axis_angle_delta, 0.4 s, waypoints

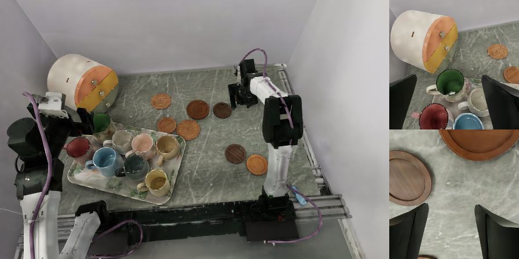R 469 -278 53, 40 4 -92, 9 -100 0, 65. L 282 314 342, 99 -8 -14, -10 -98 -14, 92. Camera -140 -40 909, 50 -2 -87, -7 -100 -2

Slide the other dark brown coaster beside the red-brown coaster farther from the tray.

right position: -4.6 1.4 3.3; rotation: -0.01 -0.84 0.55 5.6; gripper: 5.9
left position: 0.0 0.0 0.0; rotation: 0.02 -0.76 -0.65 0.1
